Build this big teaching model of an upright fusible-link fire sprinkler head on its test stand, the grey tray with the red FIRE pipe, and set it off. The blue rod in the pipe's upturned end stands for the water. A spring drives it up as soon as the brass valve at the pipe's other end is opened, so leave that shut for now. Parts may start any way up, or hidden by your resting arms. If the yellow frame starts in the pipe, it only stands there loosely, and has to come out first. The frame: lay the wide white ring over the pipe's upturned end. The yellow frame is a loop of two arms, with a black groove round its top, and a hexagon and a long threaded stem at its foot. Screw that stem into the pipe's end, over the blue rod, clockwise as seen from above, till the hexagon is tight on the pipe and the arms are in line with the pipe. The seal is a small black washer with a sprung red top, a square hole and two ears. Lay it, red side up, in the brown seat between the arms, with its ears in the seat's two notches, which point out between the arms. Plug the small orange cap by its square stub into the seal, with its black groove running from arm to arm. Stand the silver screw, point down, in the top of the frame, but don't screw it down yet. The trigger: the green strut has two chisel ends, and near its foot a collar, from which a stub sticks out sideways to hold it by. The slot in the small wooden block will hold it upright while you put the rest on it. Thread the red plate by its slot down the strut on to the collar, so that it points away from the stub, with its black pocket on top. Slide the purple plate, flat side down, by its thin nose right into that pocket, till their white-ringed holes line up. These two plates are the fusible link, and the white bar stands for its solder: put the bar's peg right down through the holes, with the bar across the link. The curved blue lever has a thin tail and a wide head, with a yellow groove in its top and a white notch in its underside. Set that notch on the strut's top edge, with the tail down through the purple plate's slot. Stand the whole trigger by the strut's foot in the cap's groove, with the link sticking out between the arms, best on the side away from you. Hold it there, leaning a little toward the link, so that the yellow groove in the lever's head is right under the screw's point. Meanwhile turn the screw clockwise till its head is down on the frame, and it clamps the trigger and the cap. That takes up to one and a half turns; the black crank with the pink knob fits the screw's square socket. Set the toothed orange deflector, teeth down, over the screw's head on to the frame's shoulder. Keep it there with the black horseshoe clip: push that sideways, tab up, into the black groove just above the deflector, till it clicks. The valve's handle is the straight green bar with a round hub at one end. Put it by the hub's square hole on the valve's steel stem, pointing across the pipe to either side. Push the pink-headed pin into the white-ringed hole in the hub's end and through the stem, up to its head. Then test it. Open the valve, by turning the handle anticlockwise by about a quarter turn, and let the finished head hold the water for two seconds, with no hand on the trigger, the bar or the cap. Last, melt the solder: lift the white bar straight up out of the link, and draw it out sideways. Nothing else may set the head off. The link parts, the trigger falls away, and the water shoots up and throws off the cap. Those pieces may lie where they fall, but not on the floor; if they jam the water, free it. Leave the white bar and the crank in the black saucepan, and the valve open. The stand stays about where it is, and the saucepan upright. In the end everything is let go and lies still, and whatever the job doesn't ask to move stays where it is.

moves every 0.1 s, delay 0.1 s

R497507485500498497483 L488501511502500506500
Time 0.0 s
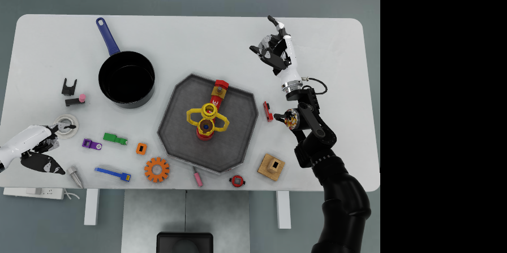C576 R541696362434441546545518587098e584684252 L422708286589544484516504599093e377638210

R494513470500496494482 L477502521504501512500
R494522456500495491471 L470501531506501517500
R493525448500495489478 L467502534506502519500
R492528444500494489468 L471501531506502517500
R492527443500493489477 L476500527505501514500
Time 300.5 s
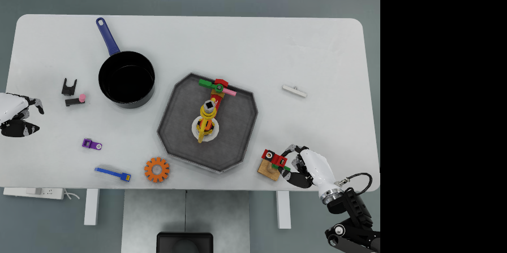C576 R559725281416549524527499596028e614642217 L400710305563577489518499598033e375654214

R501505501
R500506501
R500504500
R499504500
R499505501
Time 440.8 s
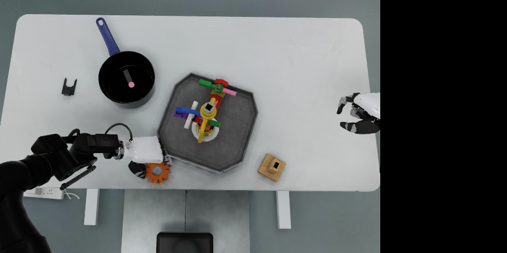C576 R594710308430570489484499599023e615662219 L472756278525577441592500539071e406662258

L500472505
L500482505
L500492504
L500498501
L500498502
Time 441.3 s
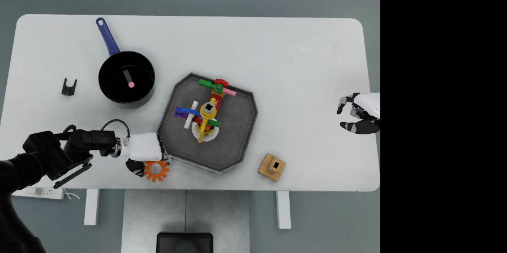C576 R594710308430570489484499599023e615662219 L472748279525577441592500539071e403655257

L500499502
L500499502
L500498502
L500498502
L500499502
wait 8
L502486507500499501490
L505472513501497501490
L509458522502496501490
L509451526502495502490
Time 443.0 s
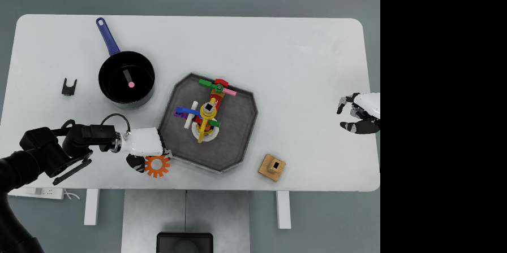C576 R594710308430570489484499599023e615662219 L474739283526577442590502543071e404650257

L512447529503495502490
L513447529503495502490
L514448529503495501490
L515448528503495501490
L518449526503495501490
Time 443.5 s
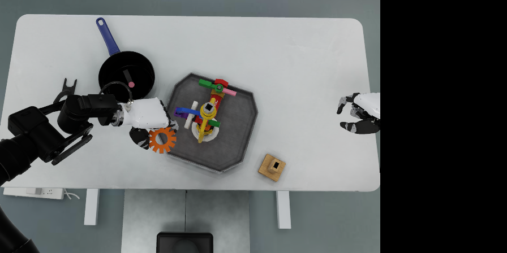C576 R594710308430570489484499599023e615662219 L480712298530579447585503552071e407637256

L521448525503495501490
L524450524502495501490
L527451522501494500490
L533456517501494499490e524491505
L538460514501495499490e528493506
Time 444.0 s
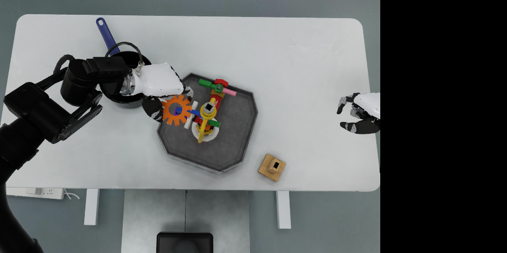C576 R594710308430570489484499599023e615662219 L492687309537580452579501562071e416629257

L538477505499496499490
L539489497499497498490
L528506493
L519516493499500500490
L509525495
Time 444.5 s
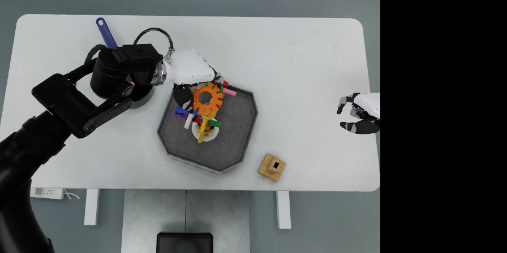C576 R594710308430570489484499599023e615662219 L507682310542578453575500566071e425628260

L503529497
L499520500
L498510500
L498504501
L498504501
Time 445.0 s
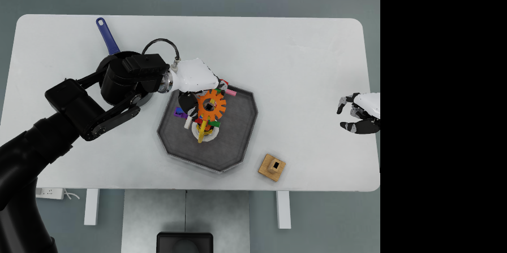C576 R594710308430570489484499599023e615662219 L509689309542577452576500565071e425631261

L498503501
L498503500
L498503500
L499503501
L498503502
L498503501
L498503501
L498503501
L498503501
L498503501
L498503501
L498503501
L499502501
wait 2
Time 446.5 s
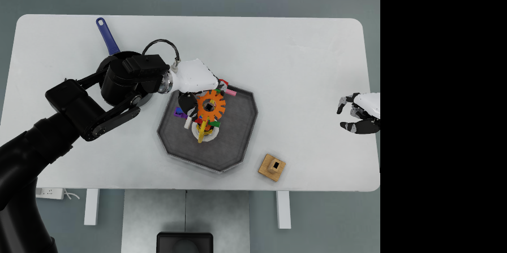C576 R594710308430570489484499599023e615662219 L508689309541577452576500565071e425631261

hold
L499503500
L500504500
L500505500
L500505500
L500505499
L500504499
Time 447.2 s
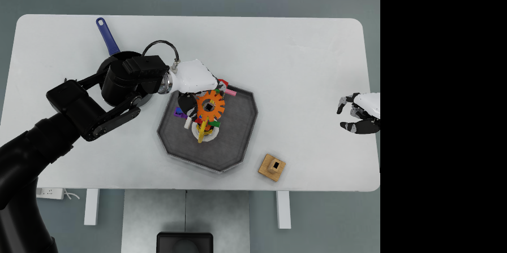C576 R594710308430570489484499599023e615662219 L508691310542577452575500566071e425632261

L500504499
L500504500
L500505500
L501505499
L501505499
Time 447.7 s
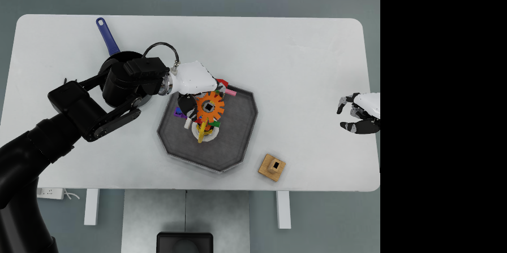C576 R594710308430570489484499599023e615662219 L508693310542577452575500566071e425633262

L500504499
L500504499
L500505499
L500505500
L500505499
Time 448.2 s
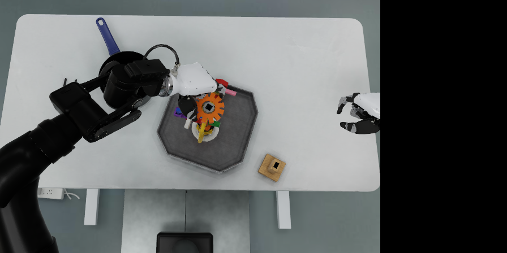C576 R594710308430570489484499599023e615662219 L508695310541577452575500566071e425634262

L501505499
L500505499
L500505500
L500505500
L501505499
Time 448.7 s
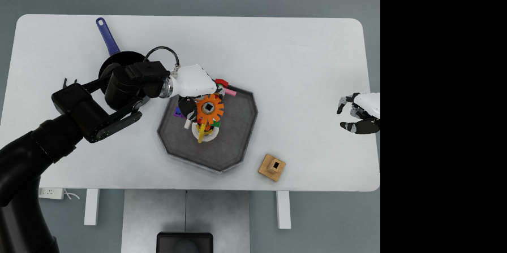C576 R594710308430570489484499599023e615662219 L508697310541577452575500566071e425635262

L500504499
L500500500
L500500500
hold
hold
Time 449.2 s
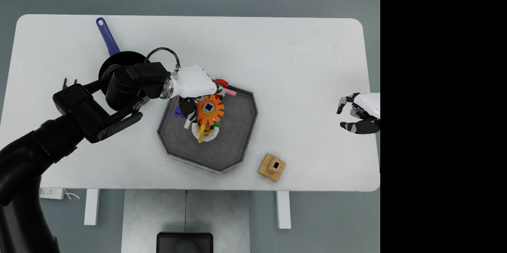C576 R594710308430570489484499599023e615662219 L508698309541577452576500565071e425635263

L500500500500500500520
L500500500500500500520
L500500500500500500517
hold
hold
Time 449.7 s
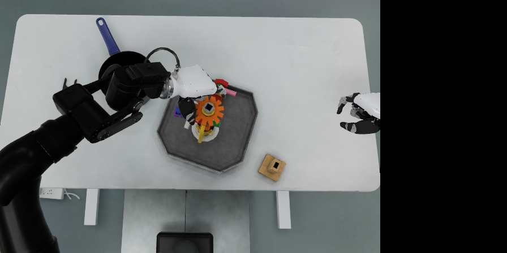C576 R594710308430570489484499599023e615662219 L508698309541577452576500565083e425635262

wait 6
L496492505
L492485510
L485475506
L479469499
L473464487
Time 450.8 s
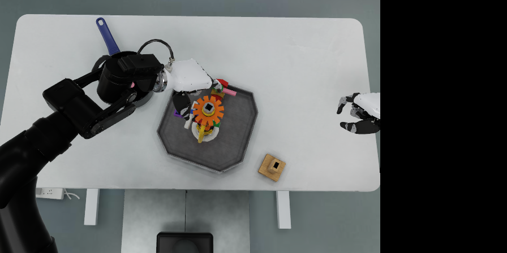C576 R594710308430570489484499599023e615662219 L503690310541577451576501565084e422632260

L471462477
L482473485
L494486497
L500496500
L501498499
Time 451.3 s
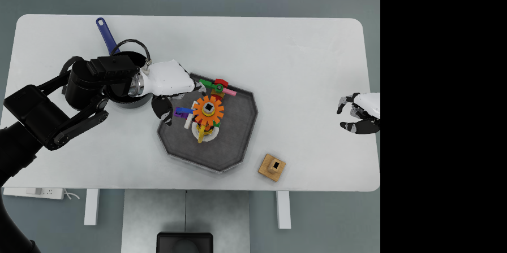C576 R594710308430570489484499599023e615662219 L495681305541577452575501566084e414626254

L501498499
L501498499
L501498499
L501498499
L501498500
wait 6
L490503504500493499496
L480507508499486498500
L467513513498480497492
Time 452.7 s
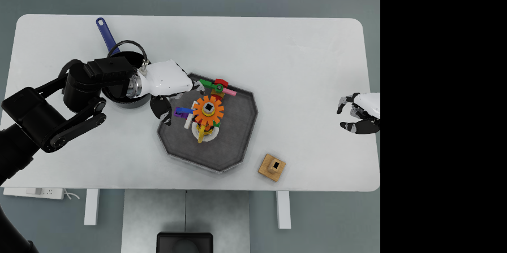C576 R594710308430570489484499599023e615662219 L493681306547576456569499572084e410626252

L460518515498476497493
L457520516498474498491
L458520515497474498494
L458521515497474497491
L458523515498474497494
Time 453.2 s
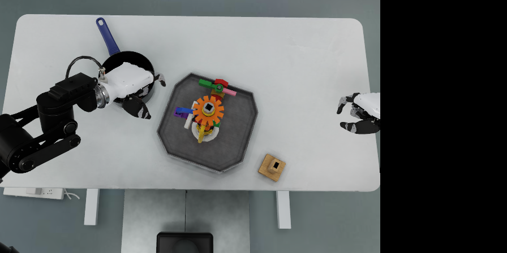C576 R594710308430570489484499599023e615662219 L475689313565573476535499594069e399629246

L458525515497473497492
L458526514497474497494
L459527513497474497492
L459528513497474497494
L459529513497474498492
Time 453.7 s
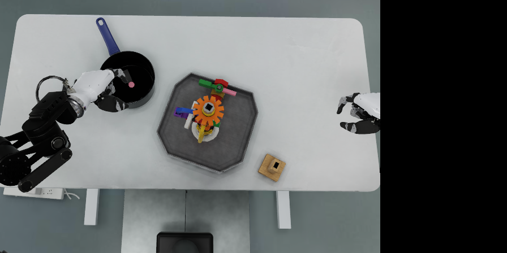C576 R594710308430570489484499599023e615662219 L453701321573567511484501599053e392633242

L459531513497474498495
L461532512496475497493
L461534512496475497495e509505512
L461535513497475498500e513505515
L466528516499476498500
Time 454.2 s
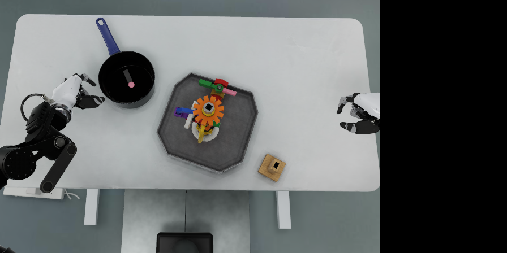C576 R594710308430570489484499599023e615662219 L431716328565564542441508580043e393639246

L464533514497475498500
L462537512496475497500
L464537513497475497500
L462539512497475498500e522521519
L467538512497477498500e525520519
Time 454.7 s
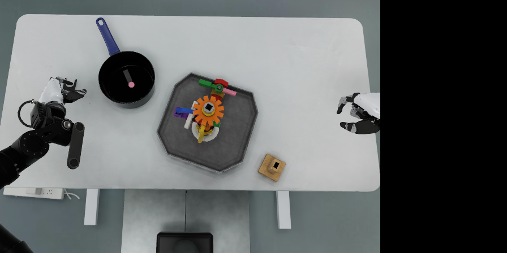C576 R594710308430570489484499599024e615662219 L411733335543563565411515544043e399649253

L472530515499479499500
L476528511498483499500
L480527507498485498500
L485522505498488499500
L488520503498491499500e521515508
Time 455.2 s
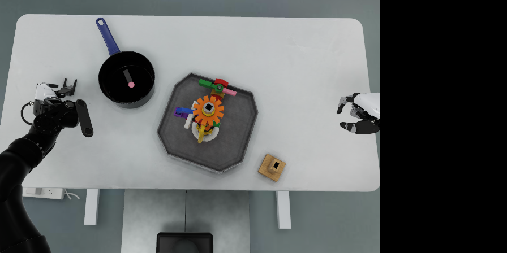C576 R594710308430570489484499599024e615662219 L398744340524563574403518517043e408658260

L495512501499496499500e515506506
L502501503
L502499501
hold
hold
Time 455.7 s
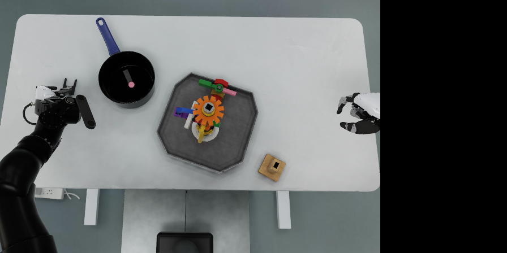C576 R594710308430570489484499599024e615662219 L396748341521563575403520511043e412662262

hold
hold
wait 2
L499509499
L499517499
L500521498
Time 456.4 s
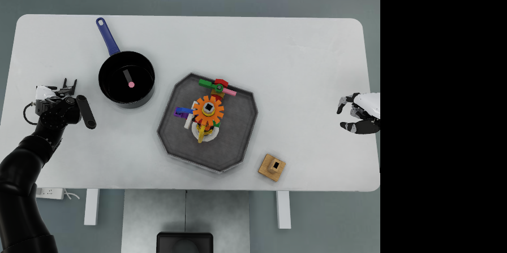C576 R594710308430570489484499599024e615662219 L396750341521563574402519511043e413664262

L502519499499501500500
L502514499
L502511499
L501506500e507502502
L501503500e506499502
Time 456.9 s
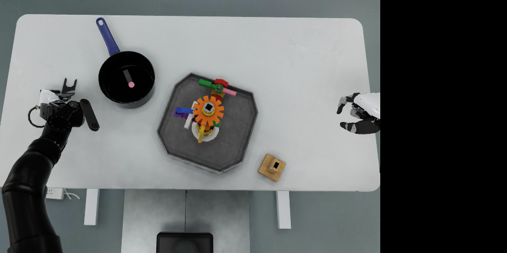C576 R594710308430570489484499599024e615662219 L396756341521564574402519511042e416669262

L502500501
hold
hold
L501500500500500500460
L501500500500500500460
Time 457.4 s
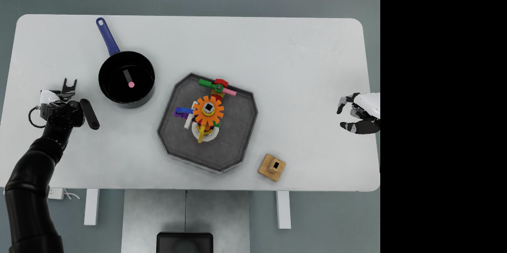C576 R594710308430570489484499599024e615662219 L396756341521564574402519511032e417669262

L501502498500500500483
L500502498500500500484
L500502498500500500484
L500502498499500500484
L500502498
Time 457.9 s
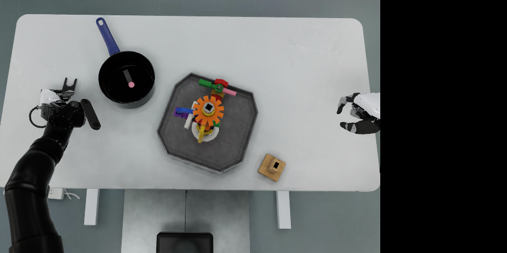C576 R594710308430570489484499599024e615662219 L396756341521563574402518512020e417669262

L499502498
L499502498
L500502498
L500502498
L499502498
L499502498
L500502498
L500502498
L499502498
L499502498
L500502498
L500502498
L499502498
L499502498
L500502498
L500502498
L499502498
L499502498
L500502498
L500502498
L499502498
L499502498
L500502498
L500502498
L500492498
L500481499
L497472502
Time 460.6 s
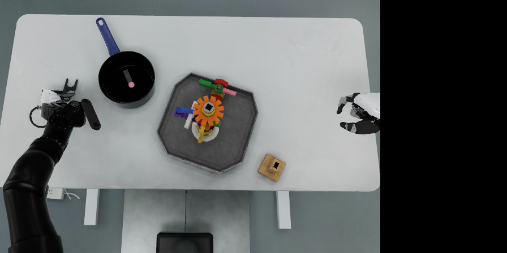C576 R594710308430570489484499599024e615662219 L397755340522564573403519512020e417667262

L495470504
L496481502
L496491502e501491501
L497498500e503496501
L502498502
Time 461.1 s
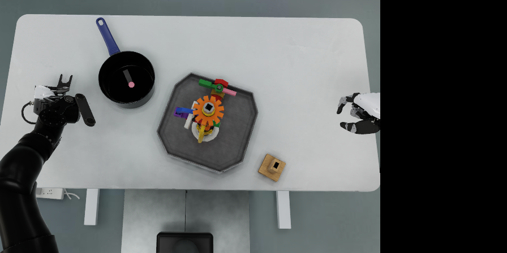C576 R594710308430570489484499599024e615662219 L396747341521564574402519511020e414659263

hold
hold
hold
L509489497501506501490
L520479493501512501490
L530467491502517500490
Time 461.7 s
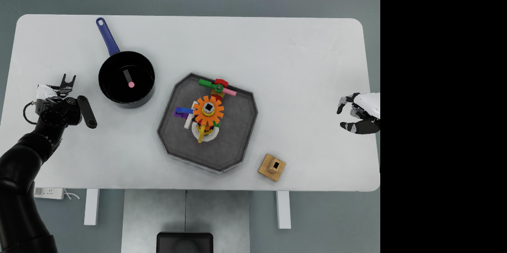C576 R594710308430570489484499599024e615662219 L401744339527564571404518521021e413653262

L535460490503521501490
L539457489504523501490e494454488
L541457489504524500490e497456486
L547456490504525500490
L546457489504525501490
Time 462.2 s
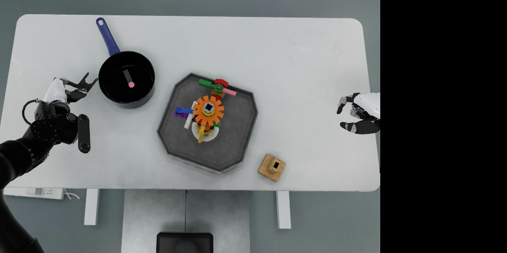C576 R594710308430570489484499599024e615662219 L420727334551563559418515555021e410635257

L545461488503525501490
L545462488503525500490
L545464488504525500490
L544466488504525501490
L544469487503525501490
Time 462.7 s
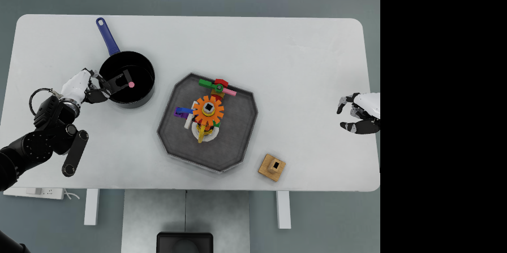C576 R594710308430570489484499599024e615662219 L446708327573562529456510589021e410621249

L545470487503526501490
L545472487504526501490
L546473488504525501490
L547476488503525501490
L546478488503525501490
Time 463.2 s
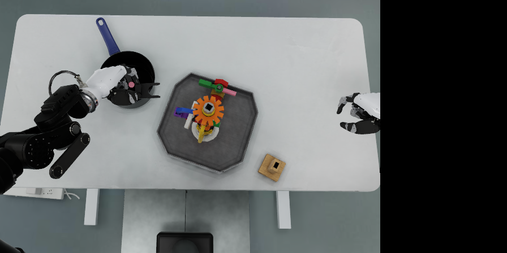C576 R594710308430570489484499599024e615662219 L470695321578563496501505600021e414615247

L540482489503522501490
L534486491503519501490
L528494492502514501490
L524500493501510500490
L521511492500505500490e507508509
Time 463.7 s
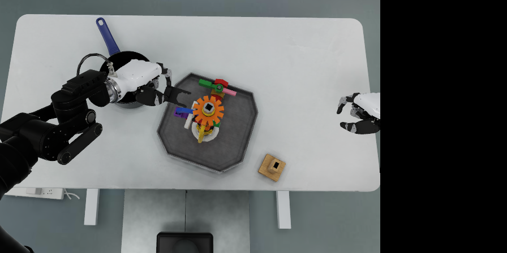C576 R594710308430570489484499599024e615662219 L486690316572565476531501595021e419615249

L519518493
L510515494
L505505497
L502499500
hold
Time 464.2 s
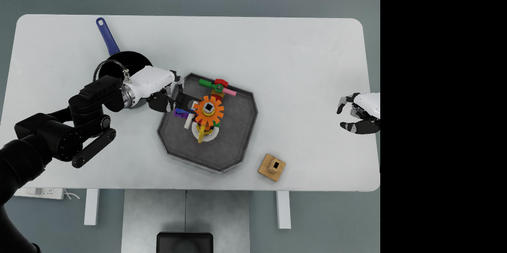C576 R594710308430570489484499599024e615662219 L491695315572565475532501595021e421617252

hold
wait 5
L502500500499500500490
L503501499498499500490
L504502498498499501490
L505503498497499501490
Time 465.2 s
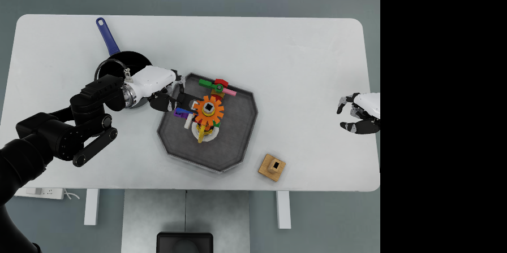C576 R594710308430570489484499599024e615662219 L492695315572564475531503595021e422617252

L504501499
L502502499
L501504499
L501505499
L500505499
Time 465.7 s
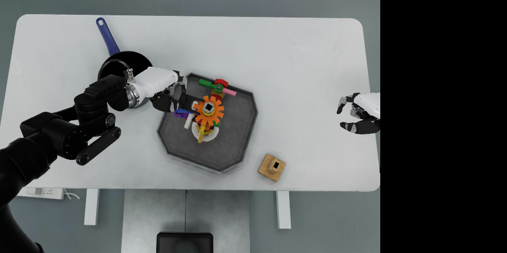C576 R594710308430570489484499599024e615662219 L493696315572564474530505595021e423618253

L500503499
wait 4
L500500500
hold
hold
hold
L501500499
L503500498
L504500497
L504500497
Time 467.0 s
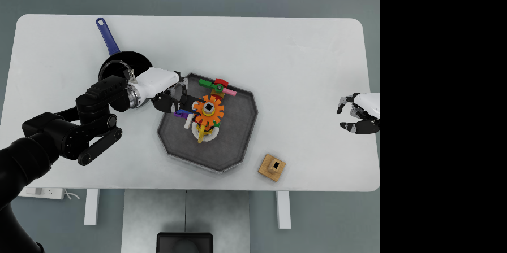C576 R594710308430570489484499599024e615662219 L493696315572564474530505595021e423618253

L504500497
L505500498
L505500498
L504500498
L504500498
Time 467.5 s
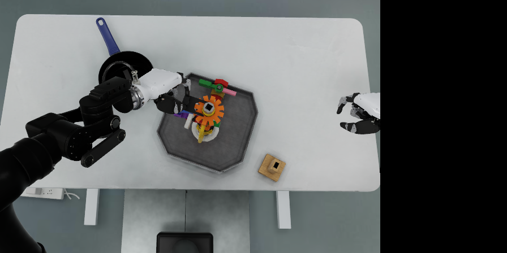C576 R594710308430570489484499599024e615662219 L495696314572564474530505595021e424618253

L505500497
L505500497
L504500497
L504500497
L505500497
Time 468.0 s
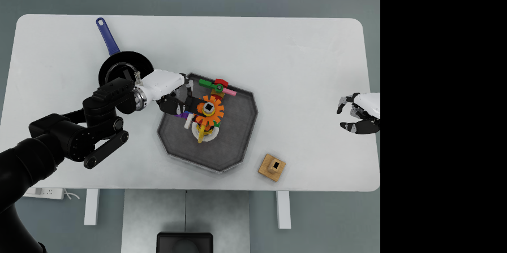C576 R594710308430570489484499599024e615662219 L496696313572564474530505595021e425618253

L506500497
L505500497
L505500497
L505500497
L506500497
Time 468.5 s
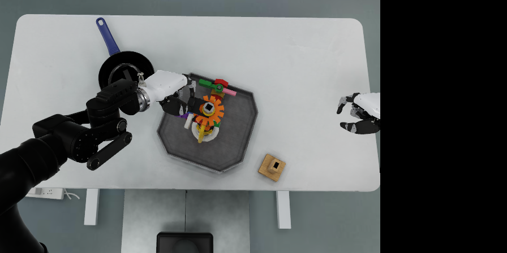C576 R594710308430570489484499599024e615662219 L498696313572564474530505595021e426617253

L505500497
L505500497
L505500497
L506500496
L505500497
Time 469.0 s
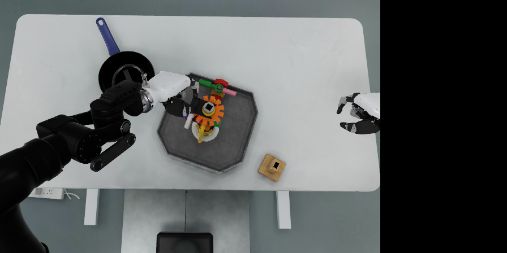C576 R594710308430570489484499599024e615662219 L500696312572564474530505595021e427617253

L503500498
L500500500
hold
hold
hold
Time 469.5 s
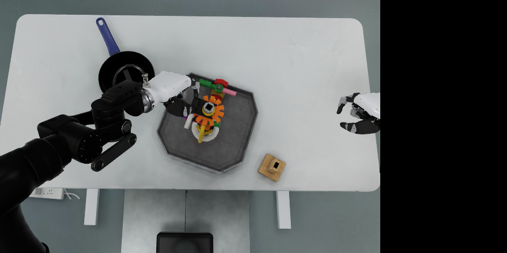C576 R594710308430570489484499599024e615662219 L500696312572564474530505595021e428617253

hold
L500500500500500500516
L500500500500500500516
L500500500500500500512
hold
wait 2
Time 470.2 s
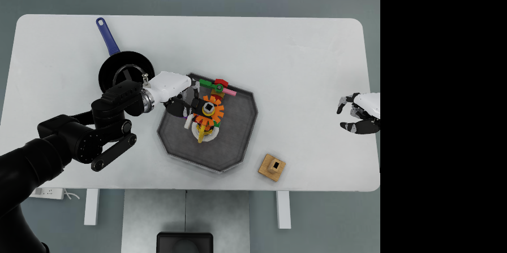C576 R594710308430570489484499599024e615662219 L500696312572564474530505595026e427617253

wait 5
R486506504504499498495 L500490500
R472513507508499496495 L501480500
R456521508511498495492 L494476501
R448526509512498494493 L486479502502499500500
R441528509513497494493 L467493501502498501500
R440528510513497494500 L452504500502497502500
